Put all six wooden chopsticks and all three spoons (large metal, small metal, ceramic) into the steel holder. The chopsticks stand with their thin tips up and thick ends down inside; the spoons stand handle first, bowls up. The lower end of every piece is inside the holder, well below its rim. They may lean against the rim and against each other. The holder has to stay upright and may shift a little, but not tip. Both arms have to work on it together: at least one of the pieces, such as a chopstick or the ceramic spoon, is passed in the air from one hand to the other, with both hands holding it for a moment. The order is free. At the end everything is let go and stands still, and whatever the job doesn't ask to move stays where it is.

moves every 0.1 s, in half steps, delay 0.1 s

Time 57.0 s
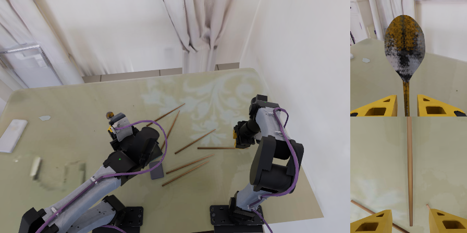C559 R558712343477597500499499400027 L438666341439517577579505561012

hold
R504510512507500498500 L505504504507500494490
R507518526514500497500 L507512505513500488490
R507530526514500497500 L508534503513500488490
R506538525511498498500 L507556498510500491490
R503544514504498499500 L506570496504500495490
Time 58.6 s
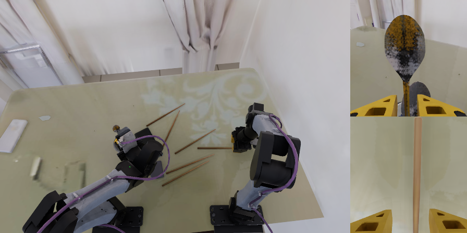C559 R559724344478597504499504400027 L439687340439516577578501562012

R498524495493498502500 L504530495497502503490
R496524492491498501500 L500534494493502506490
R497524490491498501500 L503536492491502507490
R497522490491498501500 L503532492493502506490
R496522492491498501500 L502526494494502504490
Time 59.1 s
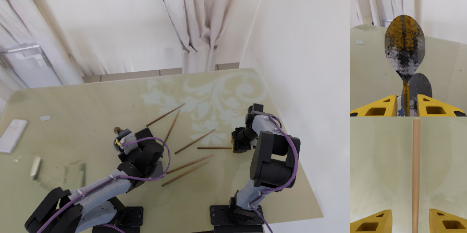C559 R559725344478597504499504400027 L439690340439516577579503562012

R498520493491498501500 L500522494494500504490
R498520493491498501500 L500518494
R498520493491498501500 L500518494
R498516495493498502500 L500516494494502504490
R499508497 L499514496494502504490
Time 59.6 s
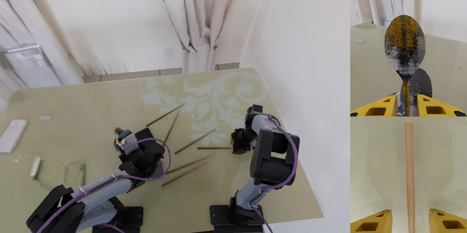C559 R559727343477597501499500400027 L439692340439517577579502562012

L498512495496502505490
L498510495496500505490
L499506497
hold
hold
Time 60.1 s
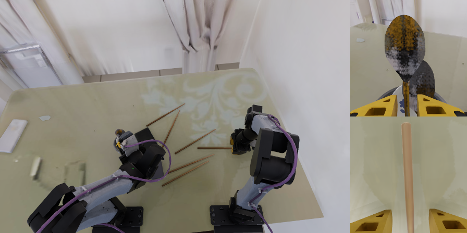C559 R559727343477597500499500400026 L439694339439517577579506561012

hold
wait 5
R500502500500498500474 L502498501500500500516
R500502500500498500474 L502498501500500500516
R499502497498498499491 L502498501501500498514
hold
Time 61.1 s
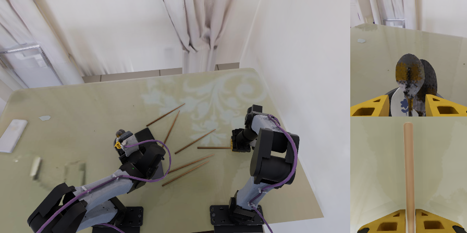C559 R559727343476597501499501400004 L439693339438517577579506562027

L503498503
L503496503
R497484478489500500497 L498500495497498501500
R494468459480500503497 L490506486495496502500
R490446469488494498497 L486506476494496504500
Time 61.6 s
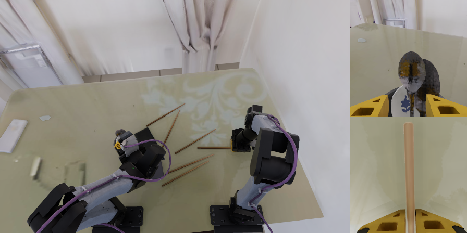C559 R558727342476597500499499400004 L439693338438517577578506562027

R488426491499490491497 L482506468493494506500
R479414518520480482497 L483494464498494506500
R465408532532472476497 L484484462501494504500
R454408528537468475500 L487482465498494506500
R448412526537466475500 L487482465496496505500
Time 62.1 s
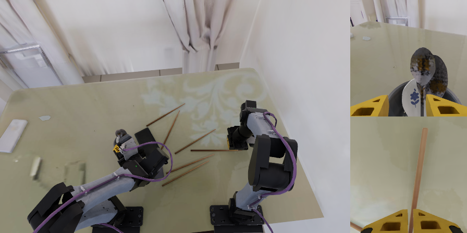C559 R552719342481598500510502401000 L438692334437518576577506563027

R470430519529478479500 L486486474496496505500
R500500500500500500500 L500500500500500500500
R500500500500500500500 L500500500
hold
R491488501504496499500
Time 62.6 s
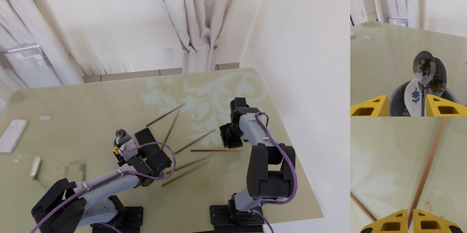C559 R547715343486599504521507403000 L439690332437518575577504563027

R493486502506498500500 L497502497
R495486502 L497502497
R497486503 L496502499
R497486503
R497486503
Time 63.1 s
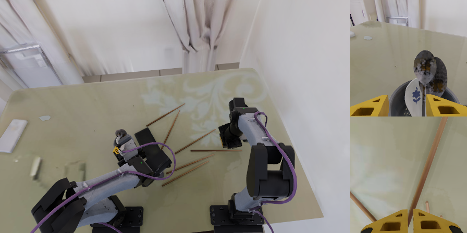C559 R546715343486599504522507403000 L439690332437518575577505563027

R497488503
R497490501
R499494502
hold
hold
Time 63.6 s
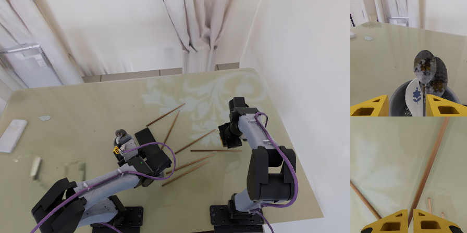C559 R546713343486599507523510403000 L439690332437518575577506563027

hold
R499500491494506504526
R501498481488514509526
R506496477483522513518
R512494474480526514500
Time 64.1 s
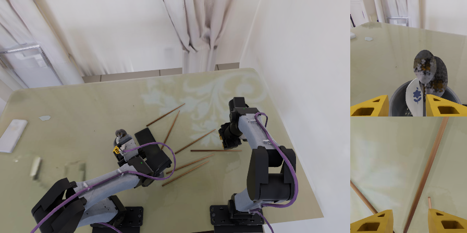C559 R546713343485599506521509403025 L439690332437518575577507563027

R520492475480530514500
R518490481480528514500
R514490486483524513500
R513490494488518510500
R513492500491514507500
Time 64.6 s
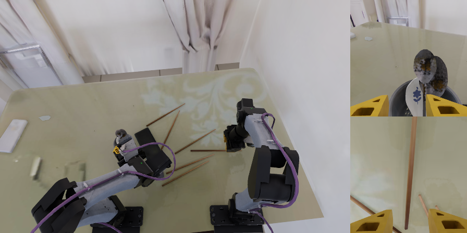C559 R549712340479598502506503400026 L439690332437518575577506563027

R516494504492512505500
R511496504492510504500
R508496503492508504500
R504500501492506504500
R504500501492506504500
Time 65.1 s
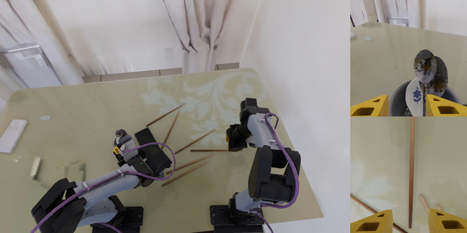C559 R551712340479598502502503400026 L439690332437518575577506563027

R504500501492504504500
R504500501492504504500
R503500499492504504500
R501498496495502502500
R499498496
hold
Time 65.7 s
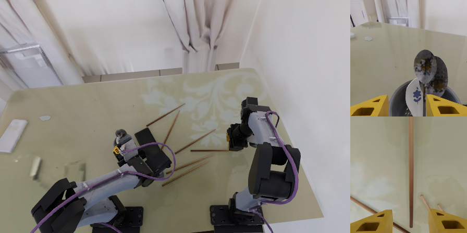C559 R551712340477597500501500400026 L439690332437518575577506563027

hold
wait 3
R504514518509502499500
R504528536516502497500
R504548531516502497500
R503562522511502498500
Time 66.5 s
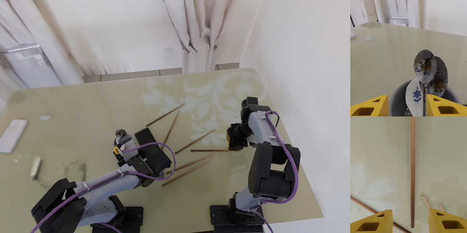C559 R551712341477597501500501400026 L439690332437518575577506563027

R501556509506500500500
R500550506
R501544504506500500500
R500544500504500499500
R499538502
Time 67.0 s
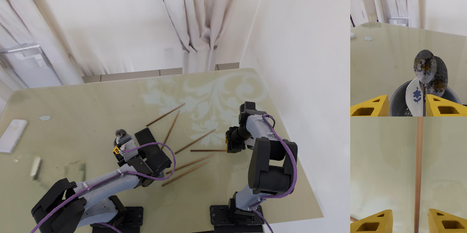C559 R551721341477597502499501400026 L439690332437518575577506563027

R499534502503498499500
R500532500
R500528500
R499528497
R499526497
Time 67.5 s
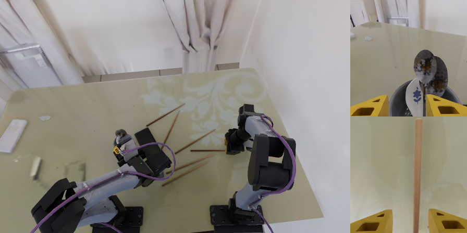C559 R551724341477597500499500400026 L439690332437518575577506563027

R498528493501498498500
R498526489498498499500
R499522491
R498518493
R498516495
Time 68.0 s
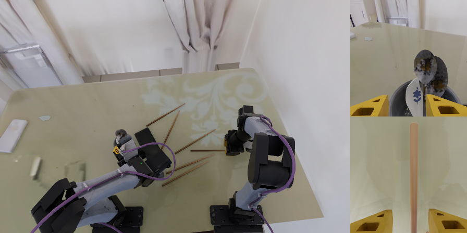C559 R551726340477597499499499400026 L439690332437518575577506563027

R499516496
R498516495
R498516495
R499514496
R499508502
R501506503
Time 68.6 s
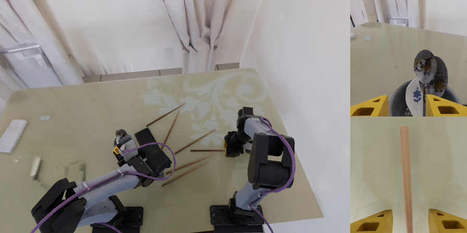C559 R551727339476597499499498400026 L439690332437518575577506563027

R501506503
R501506503
R499506502
R499506502
R499506502
R501506503
R502506501
R502506501
R500506500
R499506502503500499474
R499506502503500499474
R500506494498500499491
R501504492
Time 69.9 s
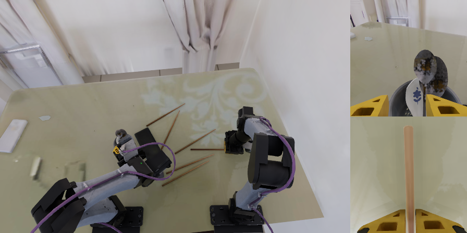C559 R551727341476597501499501400004 L439690332437518575577506563027

R501506492
R499506491
R497494478492500499497
R497484467485500501497
R499474478492500499497
R501466492498500499497
R501466498
R501466503
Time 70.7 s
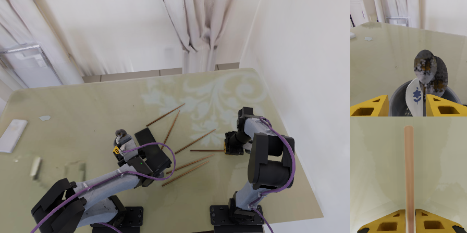C559 R551727339476597499499499400004 L439690332437518575577506563027

R501466503
R501468503
R501468503
R501468503
R502470505
R501480504
R500494500
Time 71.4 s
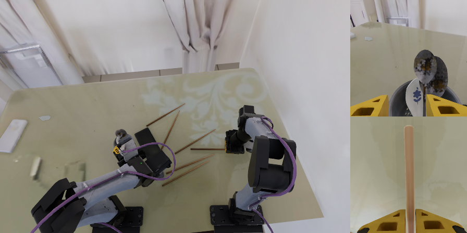C559 R551724340476597501499501400004 L439690332437518575577506563027

hold
hold
hold
hold
R502486482490500498497 L491502490496498501500
R501468462482500498497 L480502480490498503500
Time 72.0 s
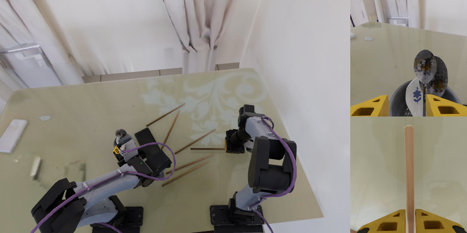C559 R551723339476597500499499400004 L439690332437518575577506563027

R498450476490496492497 L467502469486496503500
R494438493502490484497 L457502461484496503500
R479436511517480476497 L444508450480492501500
R466440522525474473497 L438512443476490502500
R456446520527470472497 L428514440475484497500
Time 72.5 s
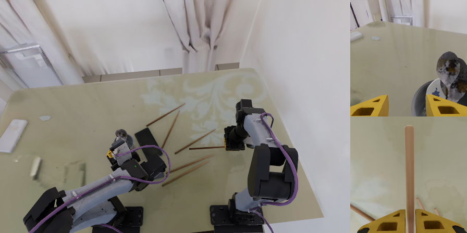C559 R548713339482598500507502400004 L433689327436520574576508564027

R454446521527470472497 L423516438476480495500
R451444523530468471497 L426516445479476492500
R449442524532468471497 L434516454482474491500
R472458519523480479497 L456516469483480494500
R471458521525482479497 L464514476484480496500
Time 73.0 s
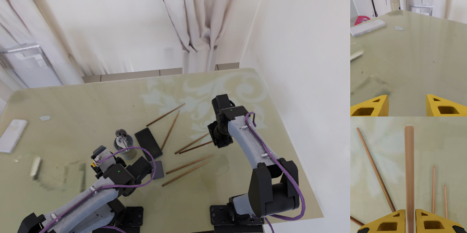C559 R534702342494599515533516407004 L420689318427527563566505575027

R466456524525478477497 L465514479484480496500
R469462521524480481497 L470512483486482497500
R459452523528478482497 L470512483487482495500
R459448523531476479497 L469510485488478493500
R466454524528478482497 L475510487490482492500
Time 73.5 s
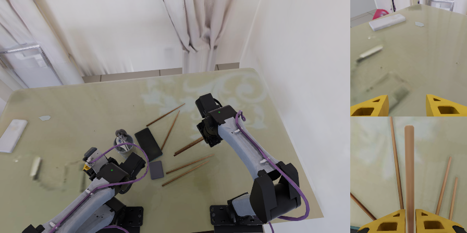C559 R526695343500597526549522416004 L412689314419530551555508583027

R457450525530476481497 L476508489493482491500
R454448526531472479497 L474506488493480489500
R461454524528476482497 L479506492495482490500
R453452523530472481497 L479506492495482490500
R452454525532472478497 L477504494495480490500
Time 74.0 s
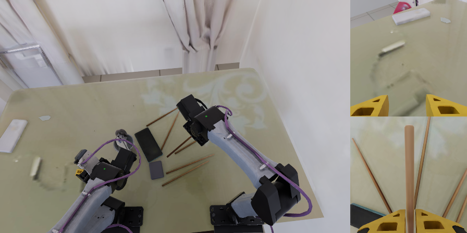C559 R515686344502592539565529430004 L405690310413532536541511590027

R459460525528476481497 L481502495497482490500
R450456526528474481497 L482500498500482489500
R445460529530472477497 L480498497500480489500
R452468527527478480497 L481496499502482490500
R442466524529474479497 L478494501502480490500
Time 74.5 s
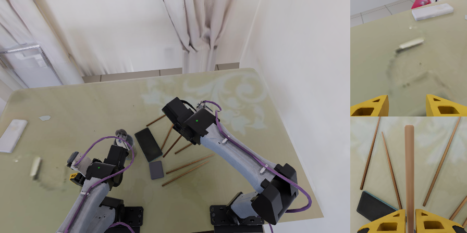C559 R505678344501585552579531447004 L400691305408534521527513596027

R440460525532474478497 L477494500502478490500
R445464527528476481497 L480494503502482490500
R437460528530474481497 L480496503503482491500
R432458528533474480497 L476496502503480492500
R437460528531478484497 L479496505503482492500
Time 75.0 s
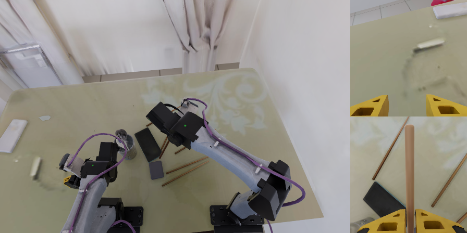C559 R495671344499579562590528466004 L394690301407536506512515598027

R425456524533474485497 L475494504505480493500
R422452527536474483497 L471494502505478493500
R426454528535478487497 L475494504507482494500
R418452527536476488497 L473496505507482494500
R416448527537476486497 L471496502507480494500
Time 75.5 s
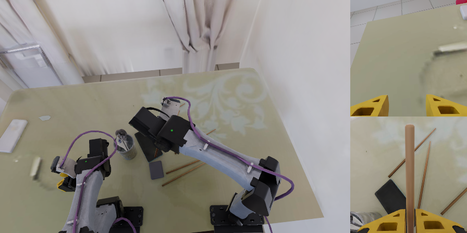C559 R483665343495571570597521486004 L389691297407536489495517598027

R418452525536478490497 L473496505506480496500
R411452523537478492497 L471494504506480496500
R408452519537478492497 L468498501505478498500
R413454521534482495497 L470496500507480498500
R405458516534482495497 L468498499507478498500
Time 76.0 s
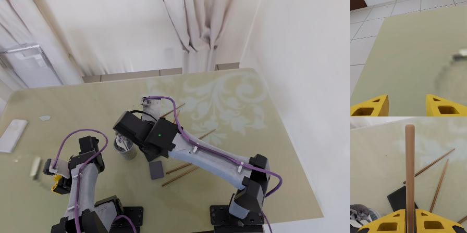C559 R471658342488562578599513506004 L384692293411536473480521596027

R401462515534482495497 L464498500504478499500
R410466514531484496497 L468498501504480499500
R407474511530484498497 L468500501504482501500
R411476510530486498497 L470498502504482501500
R409476509530488500497 L470498502502482501500
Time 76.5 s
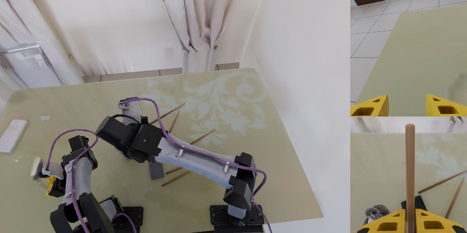C559 R457655341480554582598504521004 L379693289416537460467524591027

R416482510527490501497 L471496502504486501500
R428484512525492503497 L475496504505488504500
R438486513522494504497 L477496504505490504500
R442484513521496506497 L479496510503492503500
R446484512519498507497 L479492510505492504500
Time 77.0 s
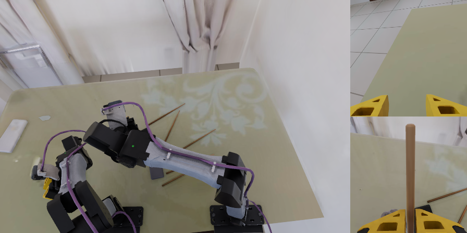C559 R448655340476548584595497530004 L376695287420537452459527587027

R449488511516500508497 L479490510505492504500
R453492511514500507497 L480492508504492506500
R454496509514500507497 L480494508504492506500
R457496508514500507497 L482494508505494504500
R461494509514502509497 L484492509505494504500
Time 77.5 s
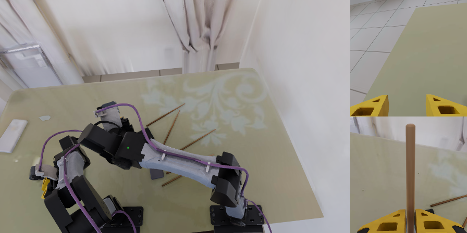C559 R444655339474547585594494533004 L375695286422536449457528586027

R466492511511502510497 L485490512506496507500
R468490512511504510497 L487490512505498504500
R470490512511504510497 L488492510505498504500
R470490512511504510497 L488492510505498504500
R475494510509502510497 L488494510505498504500
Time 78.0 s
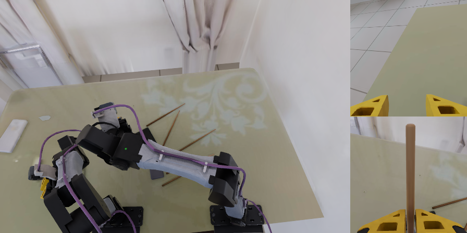C559 R442656339474545585594493533004 L374695286423536448455527585027

R480490508507502511497 L493496508
R488486504505502510497 L497498503
R492488504504502508497
R493494502
R496498501
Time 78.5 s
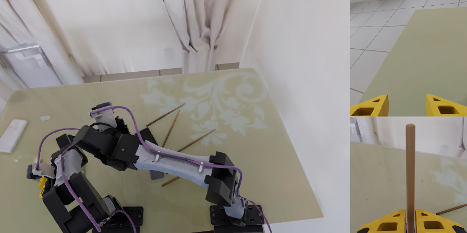C559 R439655340474541587595495531004 L373694287423536448455525585027

hold
hold
hold
R493502502503500510497
R484502503504500518497
R485524501504500518497
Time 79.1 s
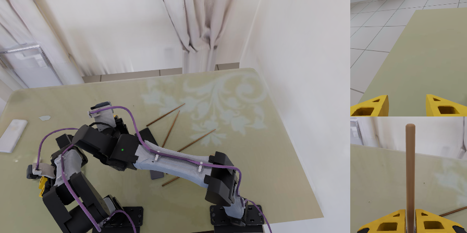C559 R438654341472539588595498531004 L373694287423536448454525585027

R492546497503500514497
R504564495500500506497
R511560493501500504497
R515554493499500502497
R518550492499500502497
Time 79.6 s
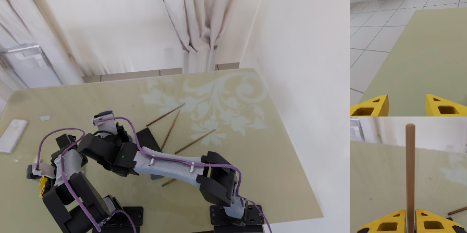C559 R436667341472538588595499531004 L373694287423536448454525585027

R518530492
R517526494501500504497
R517520494501500504497
R517518494
R517516494499500502497
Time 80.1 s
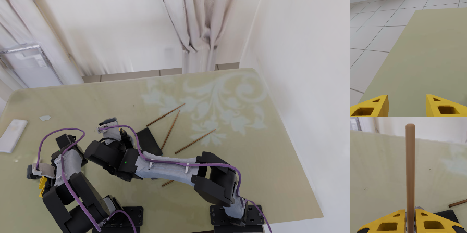C559 R437677340472539588595497532004 L373694287423536448454525585027

R517508495
R517506495
R517510494498502499497
R519516494
R522522493497500497497
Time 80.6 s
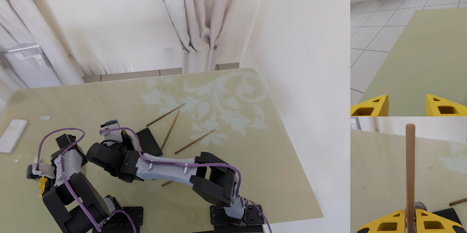C559 R438678339472539588595497532004 L373694287423536448454525585027

R522526493496500494497
R522526493496500494497
R522526493494498493497
R522526493494498493497
R522526493494498493497
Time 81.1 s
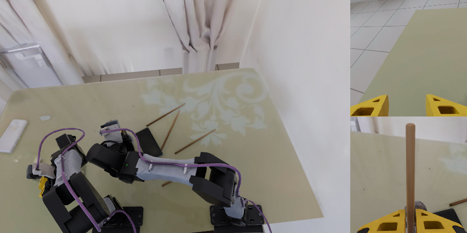C559 R438678339472537589595498531004 L373694287423536448454525585027

R522526493494498493497
R522526493495498492497
R517526494493498491497
R515526495493498489497
R513524494493498489497
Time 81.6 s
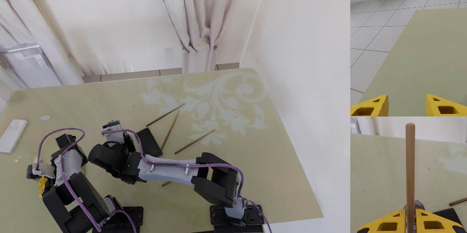C559 R439679339472537589595499530004 L373694287423536448454525585027

R508518495495498492497
R498492499
R492482504502500505497
R492480504502500507497
R492480504502500507497
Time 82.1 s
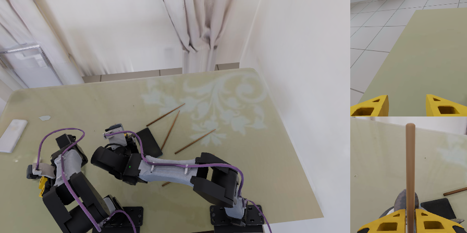C559 R441684338474542587595493532004 L373694287423536448454525585027

R493480502502500507497
R491482501502500507497
R493482502502500507497
R493484502502500505497
R495488502
